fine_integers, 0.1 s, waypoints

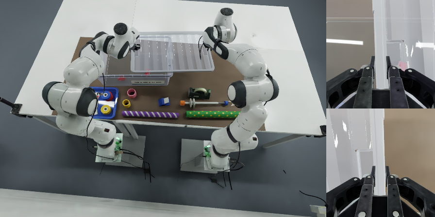R 667 -291 228, 16 1 -99, 10 -100 0, 21. L 591 268 244, 42 3 -91, 9 -100 1, 21. Camera -240 -4 1171, 39 2 -92, 7 -100 1
66691,-29081,22796,-31245,-1544,-2487,2051,59116,26798,24372,-30525,-1462,-6724,2074

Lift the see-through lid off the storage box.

66711,-37888,23691,-31116,-1214,-3204,0,61582,18214,23877,-30496,-1302,-6446,9
